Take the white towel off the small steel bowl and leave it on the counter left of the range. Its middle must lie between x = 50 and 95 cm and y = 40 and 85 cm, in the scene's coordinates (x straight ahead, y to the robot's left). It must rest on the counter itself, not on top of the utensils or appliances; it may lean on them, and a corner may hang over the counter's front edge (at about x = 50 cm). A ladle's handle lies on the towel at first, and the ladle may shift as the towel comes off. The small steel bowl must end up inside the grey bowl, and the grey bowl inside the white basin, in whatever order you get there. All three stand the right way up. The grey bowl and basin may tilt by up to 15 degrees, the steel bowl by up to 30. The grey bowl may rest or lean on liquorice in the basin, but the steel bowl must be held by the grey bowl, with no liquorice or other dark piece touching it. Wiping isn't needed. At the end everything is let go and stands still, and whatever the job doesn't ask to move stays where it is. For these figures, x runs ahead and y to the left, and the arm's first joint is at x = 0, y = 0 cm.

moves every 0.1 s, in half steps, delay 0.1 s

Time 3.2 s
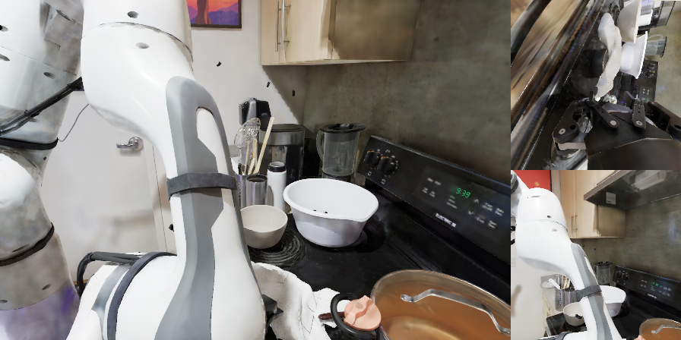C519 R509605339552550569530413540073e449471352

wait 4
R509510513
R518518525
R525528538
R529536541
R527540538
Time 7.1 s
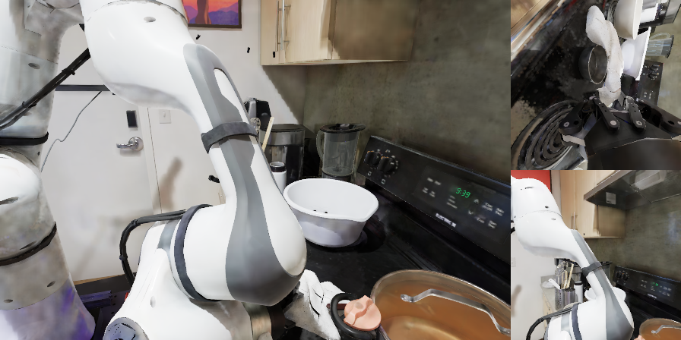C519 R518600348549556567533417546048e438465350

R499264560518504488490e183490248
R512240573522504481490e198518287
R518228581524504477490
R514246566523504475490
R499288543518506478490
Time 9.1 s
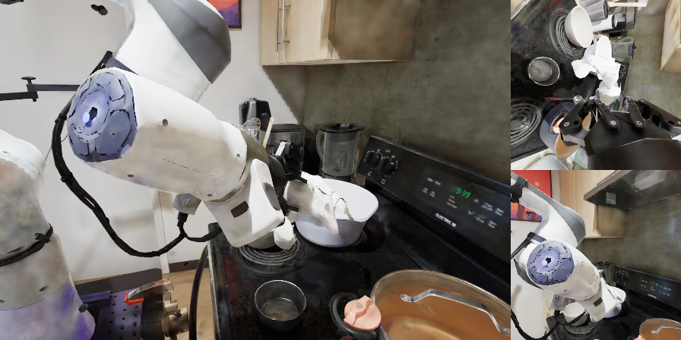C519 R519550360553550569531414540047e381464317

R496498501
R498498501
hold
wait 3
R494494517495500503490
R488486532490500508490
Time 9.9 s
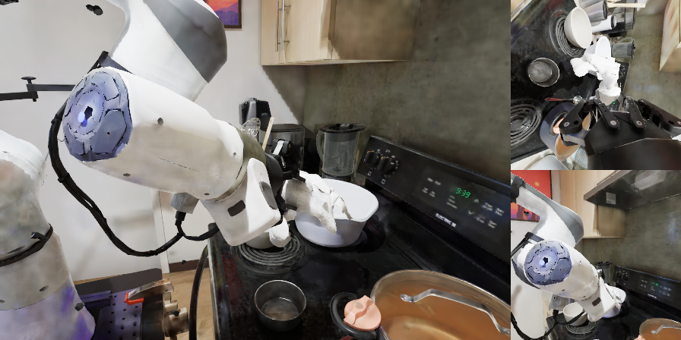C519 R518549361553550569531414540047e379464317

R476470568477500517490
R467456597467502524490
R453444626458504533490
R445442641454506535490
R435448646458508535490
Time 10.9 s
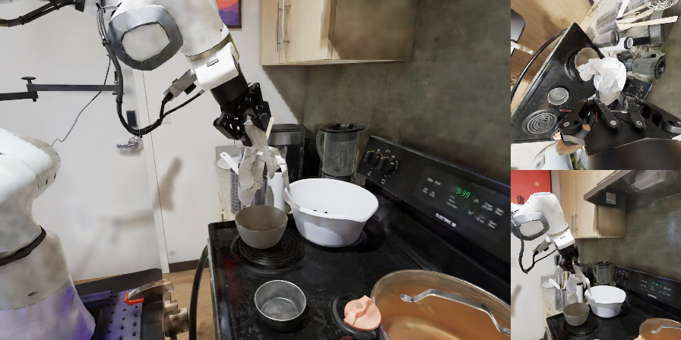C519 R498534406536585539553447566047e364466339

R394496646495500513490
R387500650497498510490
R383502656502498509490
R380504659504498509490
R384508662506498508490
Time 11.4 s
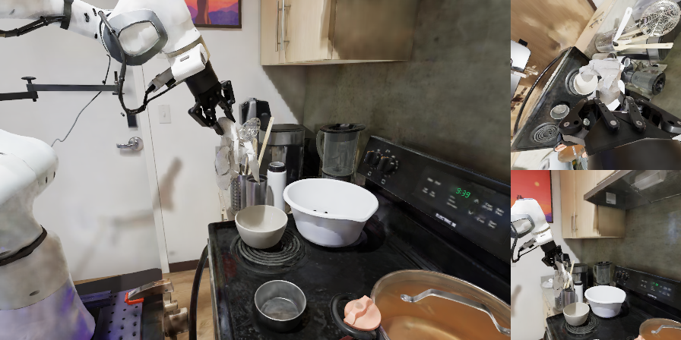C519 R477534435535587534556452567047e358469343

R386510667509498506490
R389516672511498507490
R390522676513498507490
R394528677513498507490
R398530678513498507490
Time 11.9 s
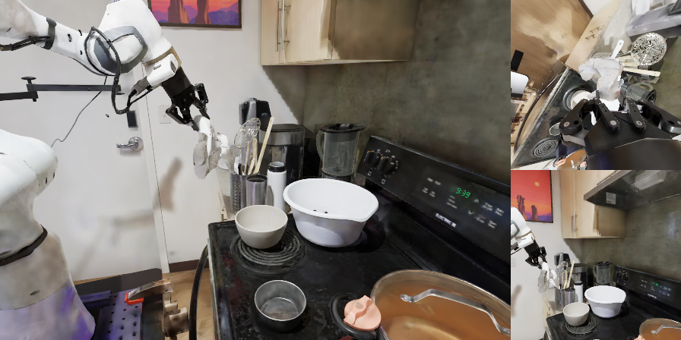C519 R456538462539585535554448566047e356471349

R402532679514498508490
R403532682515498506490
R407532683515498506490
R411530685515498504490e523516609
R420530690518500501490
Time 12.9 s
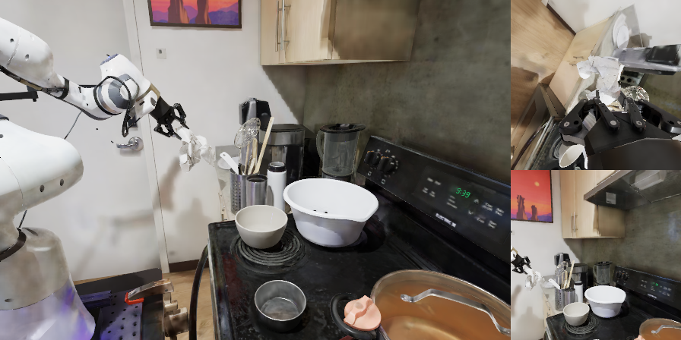C519 R429558518547575546551434555047e355485383

R492526667525508482490
R487516654525506484490
R481500627521502489490e500616570
R476484609520500495490
R471470581516498500490
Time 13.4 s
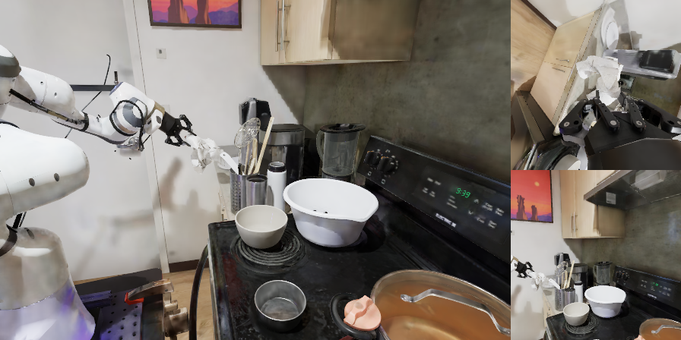C519 R432571540560563549544422545047e352508402

R470458560514496504490
R468450545511496507490
R468444537509496506490
R468442535508496508490
R471444534508496508490
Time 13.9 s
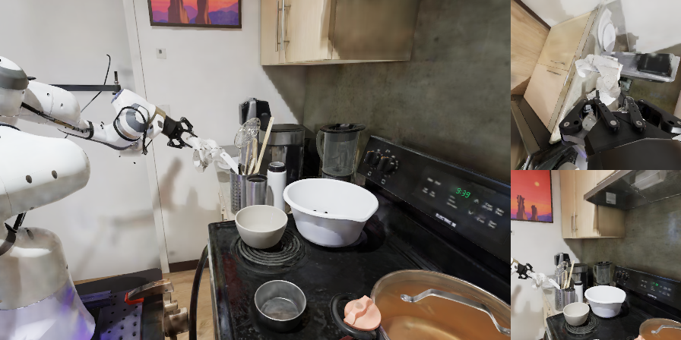C519 R432572544562561550543421543047e352515405

R471448532508496508490
R472448530508498508490
R472448530508496508490
R470448529508496508490
R470448529508496508490
R470448529508496508490
R470448529508496508490
R470448529508496508490
R475456525504496507490
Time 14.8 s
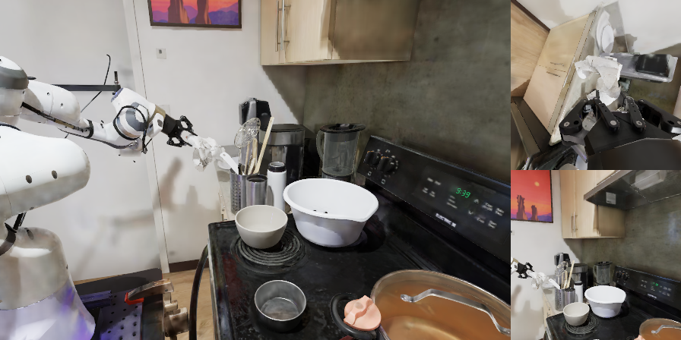C519 R431570546561560552543420542047e352515405

R482472514
R490488506
R496496501
hold
hold
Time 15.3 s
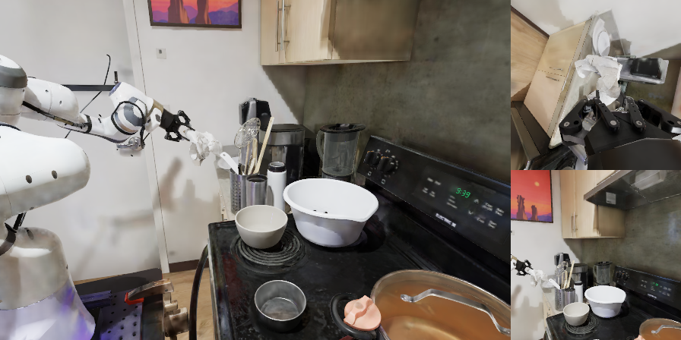C519 R428566548560560554544420540047e353514405

hold
hold
R499498498
R497498497
R497500497
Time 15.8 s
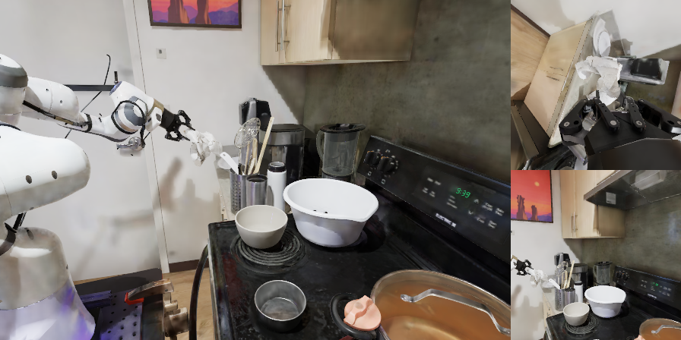C519 R429566548559561553544420541047e353514405

R497502497
R497504497
R497504497
R497504497
R511506505
R526506511499502502490
R563508527499504502490
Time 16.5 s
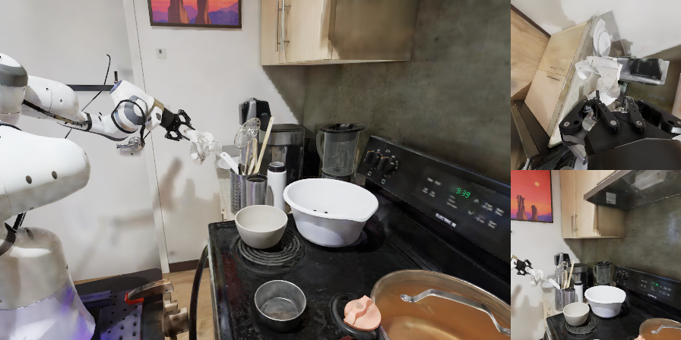C519 R430565548559561553545421541047e355514406

R594508543499506502490
R627510560499508502490
R649514572498510501490
R654536575497512503490
R650558576496514501490
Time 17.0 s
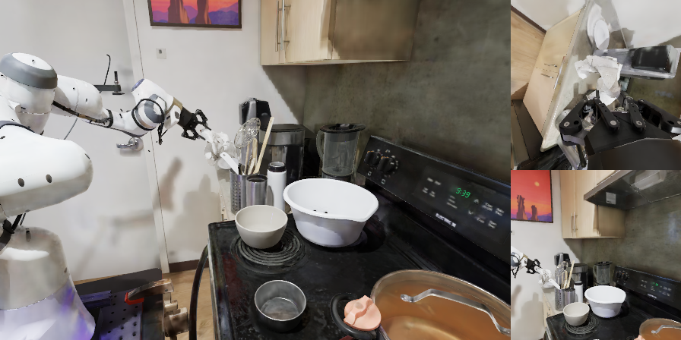C519 R449566554559564549550423540047e367515414

R614596561496512499490
R581628548497510497490
R538652530499508496490
R510662519501506496490
R495656511503504495490
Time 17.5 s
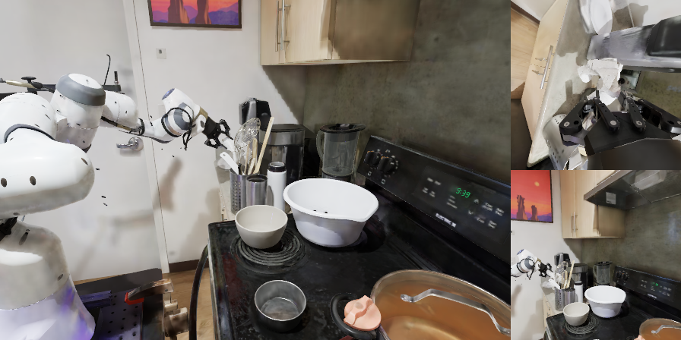C519 R469582560560568542555426539047e386527424

R494644509505502495490
R499622510507500496490
R504610507505502495490
R507604506505504497490
R507604506505504497490
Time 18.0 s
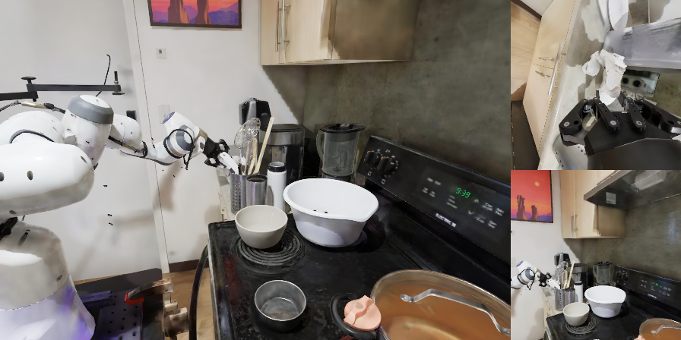C519 R468603560561567541555426539047e388539425

R507604506505504497490
R507608504503504497490
R506602502502504494490
R506594500502502494490
R507574498500502494519e536544497
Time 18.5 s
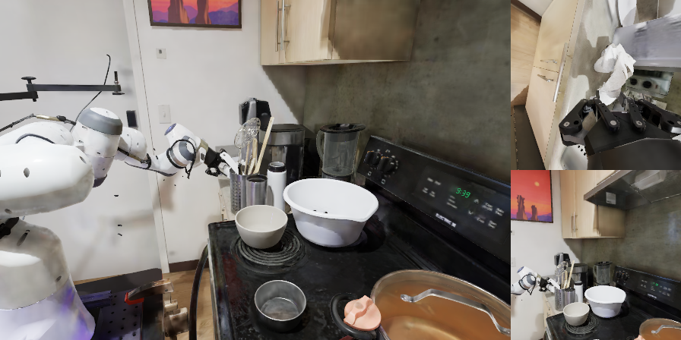C519 R468614561561567541557426536047e393546425

R505558497500502494519e529530499
R507546498499502496519
R505540497501500498512
R504532499
R502526499
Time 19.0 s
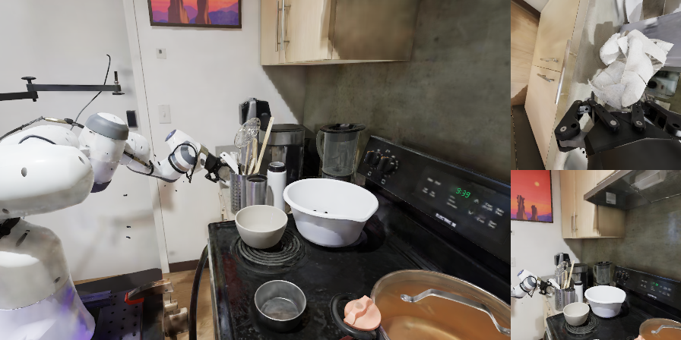C519 R468620560562567540556426536066e395549425

R502522501
R502522501
R502522501
R502520501
R502520501
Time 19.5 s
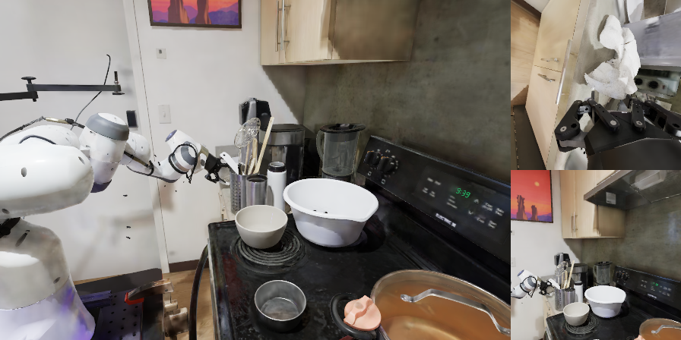C519 R468620560562567540556426536066e396549425

R502518501
R491510494
R479506486
R454494470
R433482449
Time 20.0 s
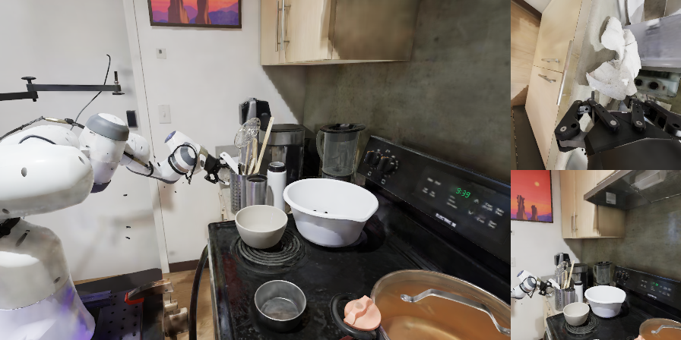C519 R466621560562566542555425537066e392548424

R414458432
R407438420498500499500
R408414410498498501500
R414396403495494503500
R424396402495494505500
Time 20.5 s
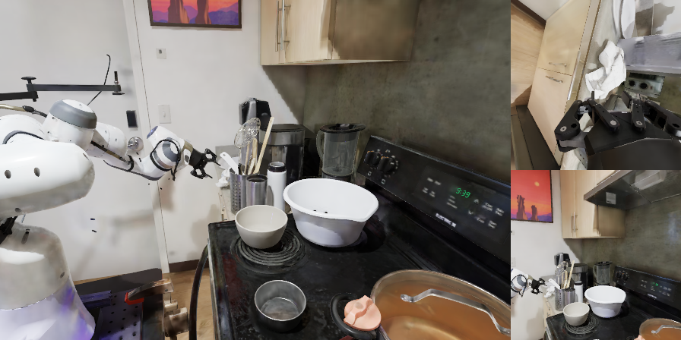C519 R451610556563564544553423537066e375539421

R432402404495494505500
R445420411495494505500
R457434421495494503500
R472452433
R484464444
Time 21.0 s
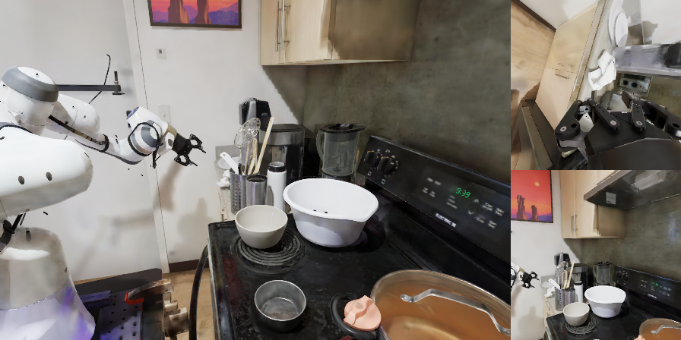C519 R437593546559567546553426541066e361520412

R497478458
R505488466
R509494473
R510496478
R509496480
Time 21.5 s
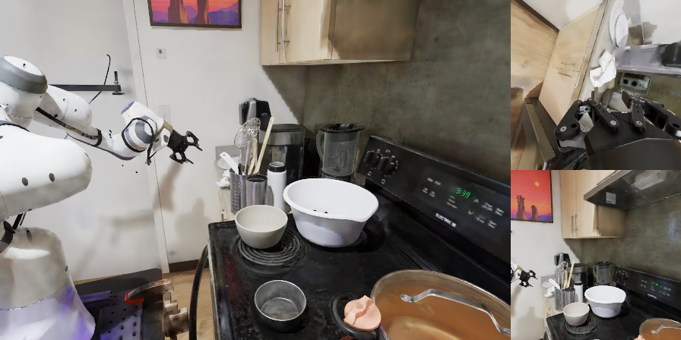C519 R435589542558568546554427542066e358515409

R507494481
R507494481
R506494483
R506494483
R506494483
R506494483
R506494483
R505496483
R504496486
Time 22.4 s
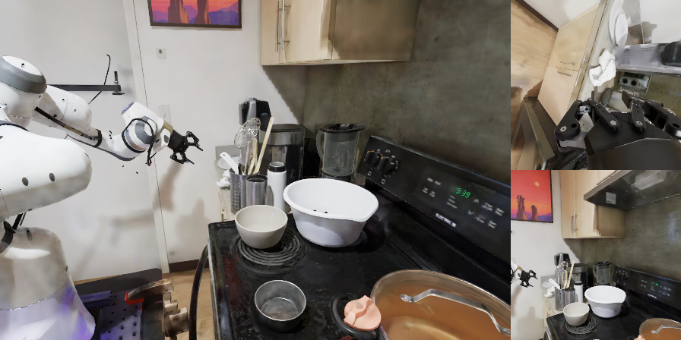C519 R436589541558567546553426542066e357515409

R500498492
R501498496
hold
hold
hold
R502488484497496503474
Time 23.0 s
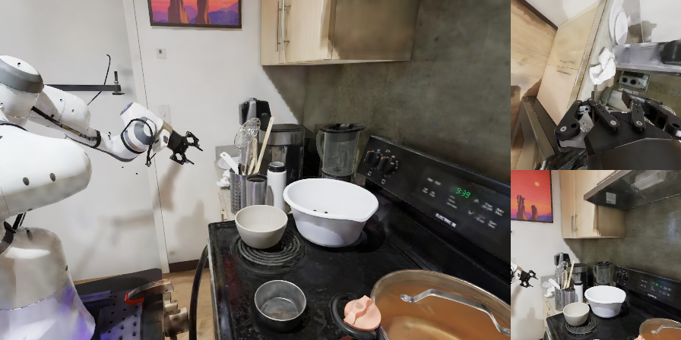C519 R436589540559567546552425542066e356514408

R504480470495494505474
R505460433489490512476
R503444400485486519487
R506430365479482526500
R506420340473480532500
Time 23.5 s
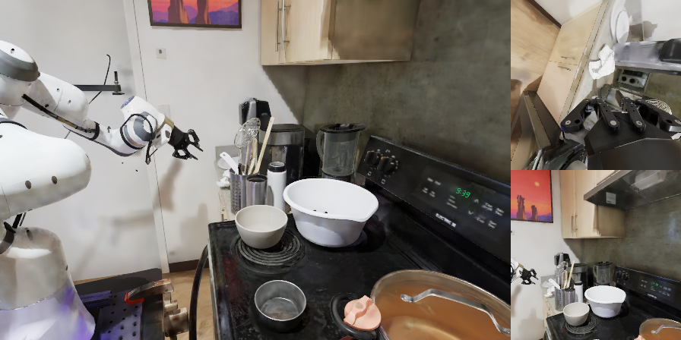C519 R439583532556569545551428547039e358504403

R516426326470478536500
R524436318466476537500e601316367
R537454317463476538500e612342370
R548466322464476536500
R562476332466476535500
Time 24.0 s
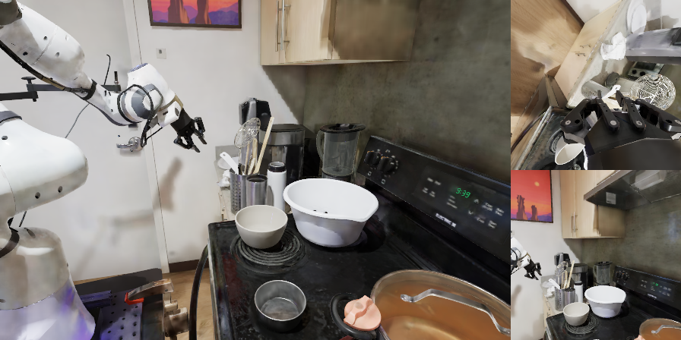C519 R451567500538585535554448566039e372474383

R572480343467478533500
R578482351467478531500
R584480359470478529500
R588478362471478525500
R592476361472476520500
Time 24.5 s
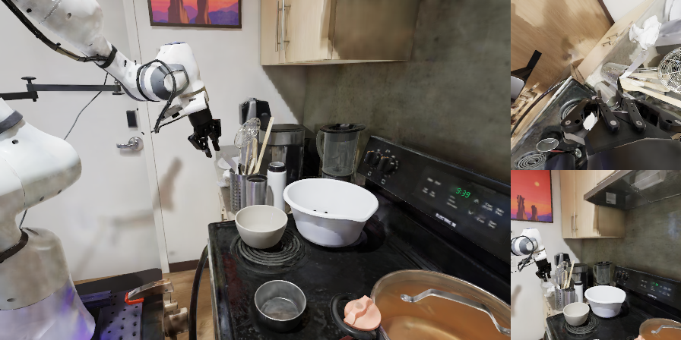C519 R466565472520596521552472581039e388461369

R592480359473474516500
R593482355475472510500
R591490350475470508500
R589494348476468504500
R586504345479464503500
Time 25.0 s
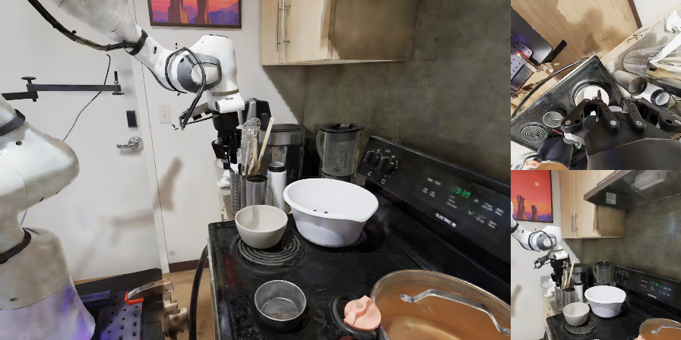C519 R483567443505600508538491592039e397458363

R585510340479462501500
R583516338481460501500
R584518336482460499500
R584520336482460499500
R585520338482460497500
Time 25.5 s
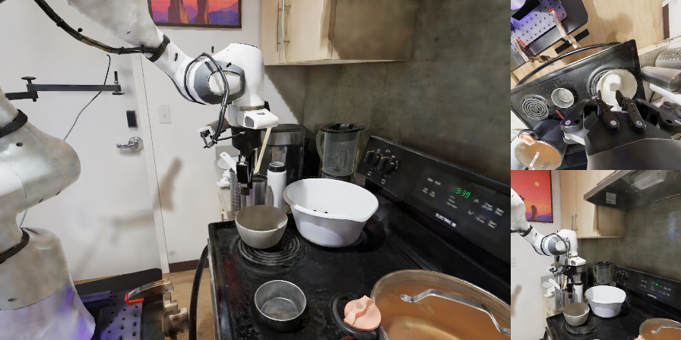C519 R495575414499600497512503599039e403457360

R582524358486466496500
R578526376489472495500e549498471
R567532400491480494500
R560538419494486492500
R553546439496492491500
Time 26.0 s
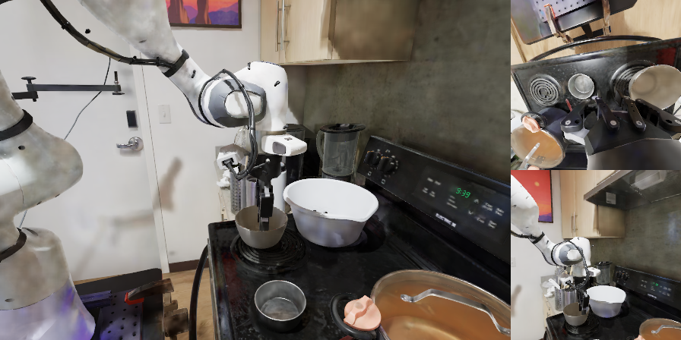C519 R506587387497599489490511599039e414457355

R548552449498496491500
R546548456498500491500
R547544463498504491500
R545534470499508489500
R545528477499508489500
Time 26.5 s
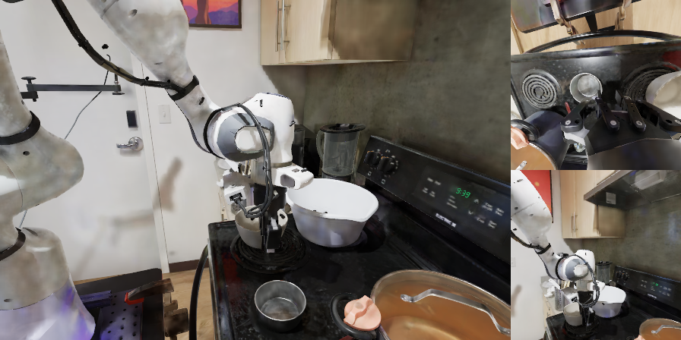C519 R507599381497599489485511598039e426459350

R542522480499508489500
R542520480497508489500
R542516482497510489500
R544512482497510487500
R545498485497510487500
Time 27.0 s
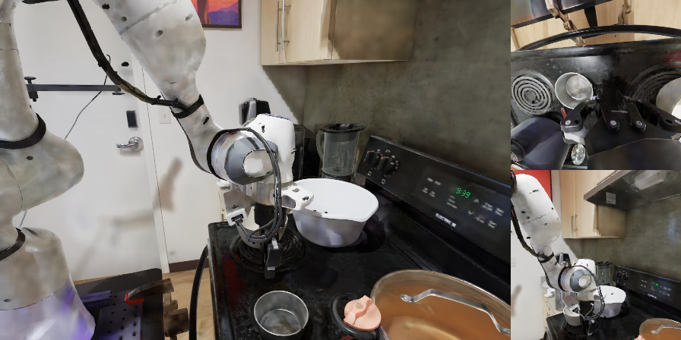C519 R507609379496599489484510598039e435462346

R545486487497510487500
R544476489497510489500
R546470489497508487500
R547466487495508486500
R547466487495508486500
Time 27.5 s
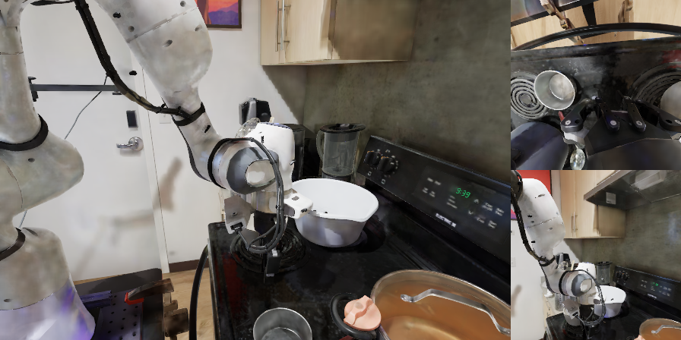C519 R507612379496599490485509598039e438464345

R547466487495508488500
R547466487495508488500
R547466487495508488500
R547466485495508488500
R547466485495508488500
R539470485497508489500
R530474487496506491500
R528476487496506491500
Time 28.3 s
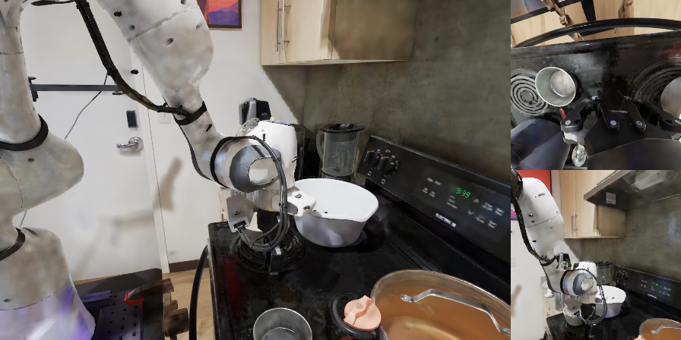C519 R509611379498599490486510599039e438464345

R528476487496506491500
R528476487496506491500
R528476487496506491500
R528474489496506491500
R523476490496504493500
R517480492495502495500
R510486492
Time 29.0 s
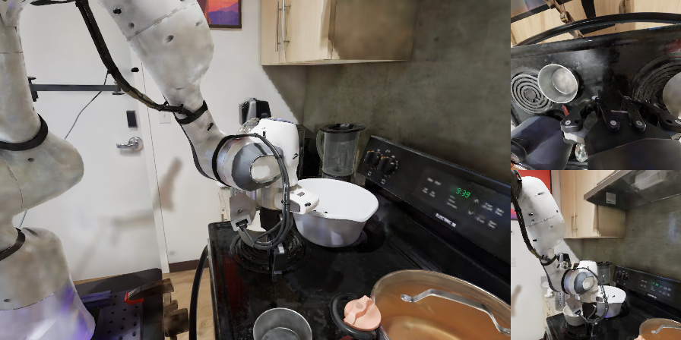C519 R512610379500599490488510599039e438464345

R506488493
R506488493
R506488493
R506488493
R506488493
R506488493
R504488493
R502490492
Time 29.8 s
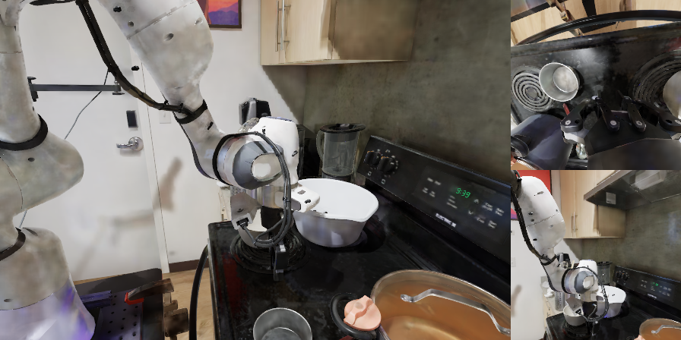C519 R513609379501599489488511599039e437463345

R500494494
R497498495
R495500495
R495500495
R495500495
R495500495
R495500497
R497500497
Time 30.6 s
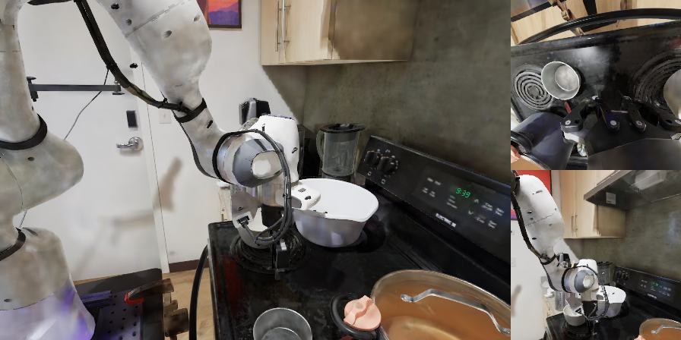C519 R513608378502599488489512599039e437463345

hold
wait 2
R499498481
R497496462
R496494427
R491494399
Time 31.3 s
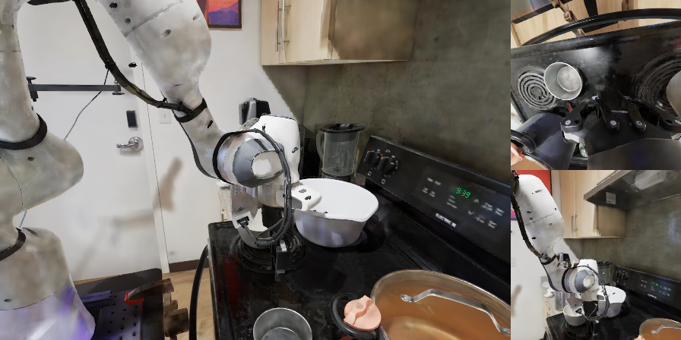C519 R513608376501599487490513599039e436463345

R489504392
R486512401
R487536439506498500500
R490554468507496498500
R492564490507496498500
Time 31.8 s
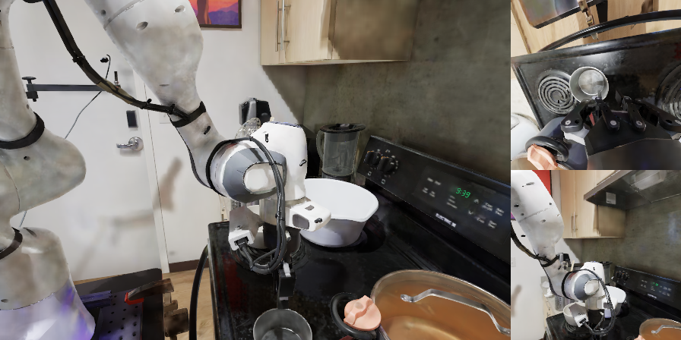C519 R513609357500599484490515598039e434462342

R495568503509498498500
R497560512510500501500
R500550515510500501500
R504534516508500500460
R508522517507500498460
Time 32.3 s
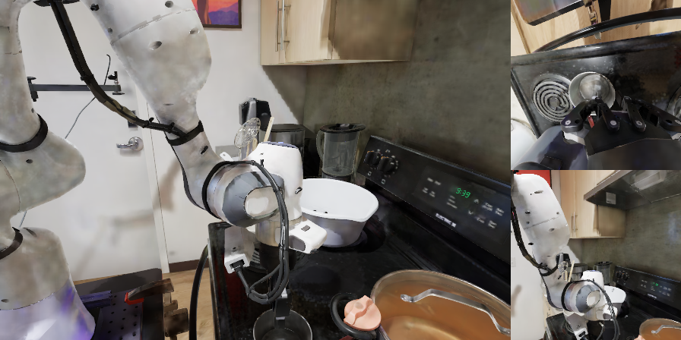C519 R511617355500599485489515598037e439465339

R508516517507500498463
R508514517507500498474
R509514515507500498484
R507514512507500498494
R503516513508500500500
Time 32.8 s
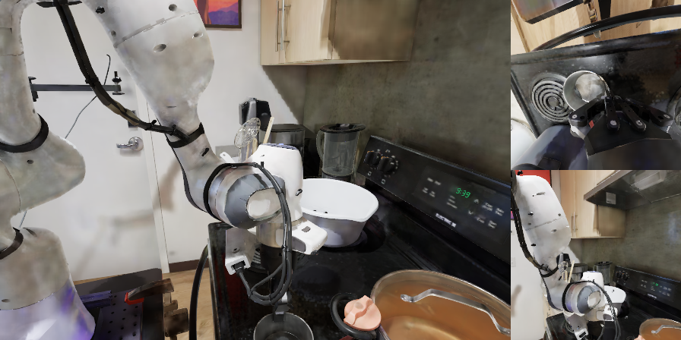C519 R512617355501599485489515598003e440465339

R503516513508500500500
R503516513508500500500
R503516513508500500496
R503516513508500500496
R503516513508500500496
R503516513508500500496
R503498513506500500496
R501480513506498500496
R499448518506498500496
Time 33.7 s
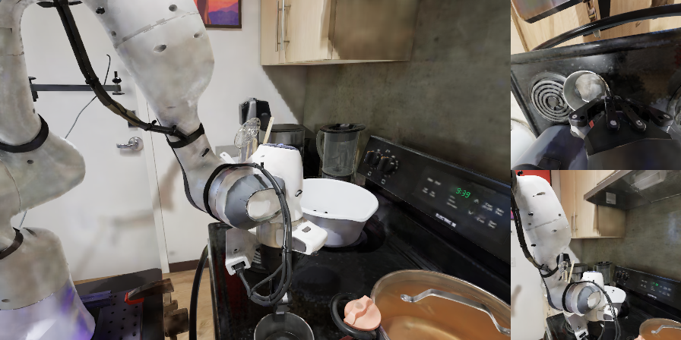C519 R512617355501599485490515598003e440465339

R496420524
R492378537
R485348544
R473344573492496500496
R466352599490496499496
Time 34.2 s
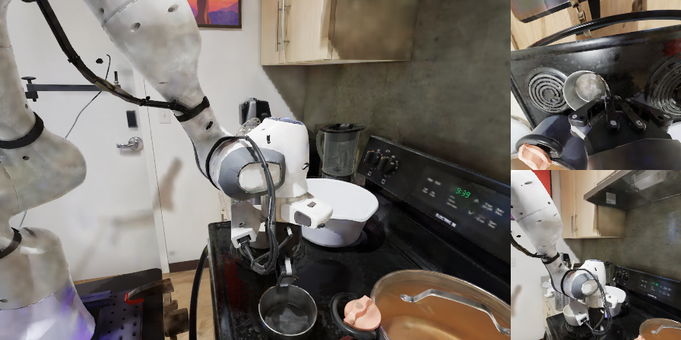C519 R514601366501600492491508599003e429461345

R462388631489496501496
R460424653493498502497
R462452664495500503496
R465470668
R471476660498504506496
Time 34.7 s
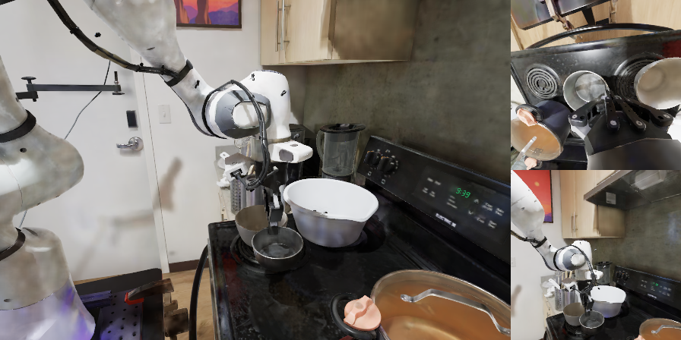C519 R510587392504599489488511599003e418458354

R479482652497502505496
R487486629497502505496
R492490610496502507496
R495492581498502508496
R497492559497502505496e543516509
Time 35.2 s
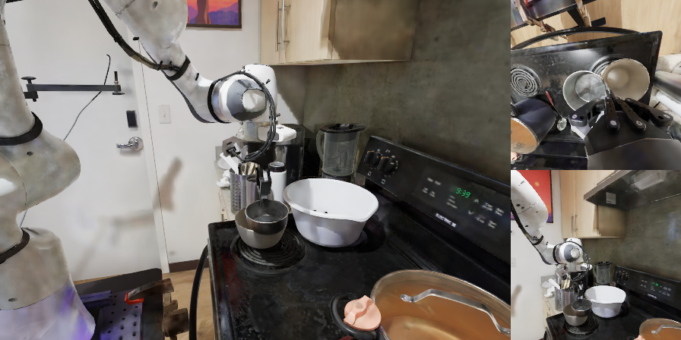C519 R506584418504599490488511599003e426460355

R497494534497502505497e524510510
R496492514495502503496
R498490501493502502497
R497488495493502502497
R496488493493502502496
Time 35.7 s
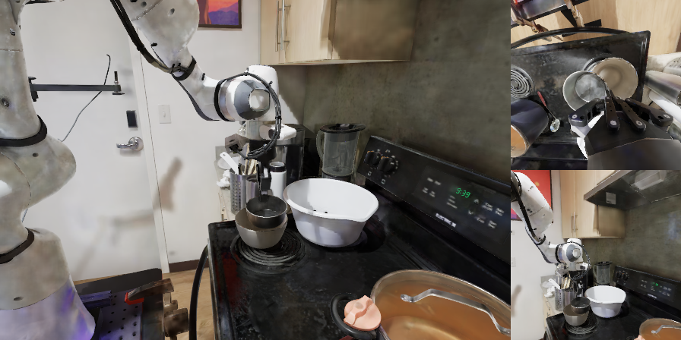C519 R506585425502600491489509599003e431462356

R495490495494502500497
R495490495494500500497
R495490495494500500496
R495490495494500500497
R495490495494500500497
R495490495494500500497
R496490493494500500497
R498490493
R500492494
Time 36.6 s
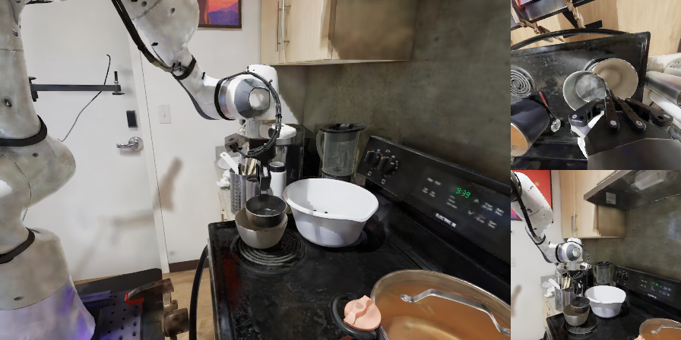C519 R505585425501599490489511599003e431462356

R500494494
R500494494
R499494496
R499494498
R501496498
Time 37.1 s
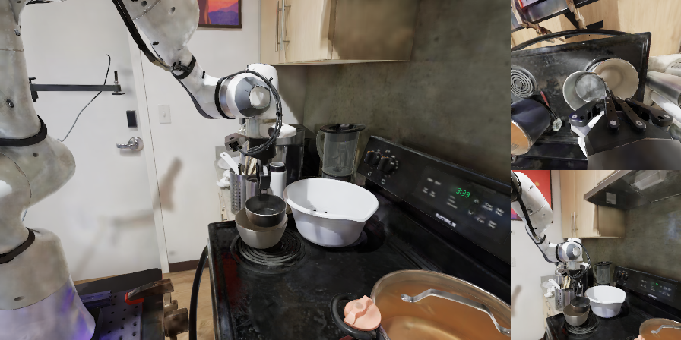C519 R505584424501599488489512599003e431462356

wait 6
R496500514
R494502530
R490508563
R487516592
R488544592
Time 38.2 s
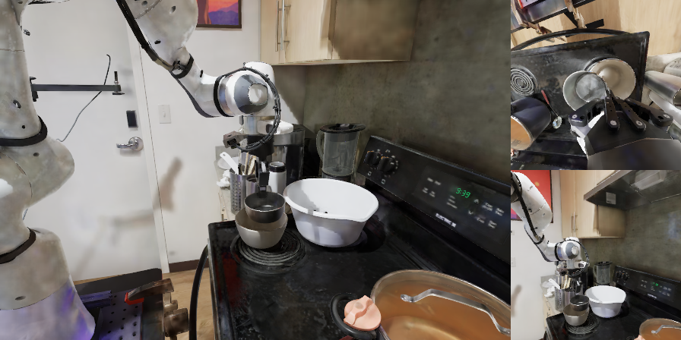C519 R505583428504599487489514598003e432462357

R494572579504502507497
R501596550504502509497
R507608531504502509497
R509602523506502508497
R506588524507502504497
